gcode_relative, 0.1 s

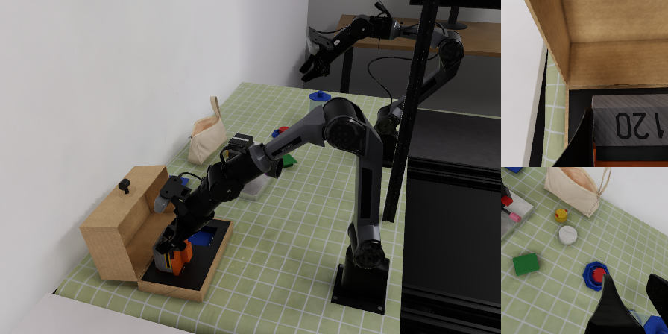R 270 -299 262, 69 3 -72, 35 -89 30, 37. L 413 393 104, 67 7 -74, 9 -100 -1, 68. Camera 0 1059 745, 27 -81 -52, -95 -32 0

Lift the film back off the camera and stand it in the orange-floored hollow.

T1 G91 G1 X0.0 Y0.0 Z0.0 A0.0 B0.0 C0.0 S36.9
T2 G91 G1 X0.2 Y0.1 Z-1.5 A-0.2 B0.0 C0.2 S27.0
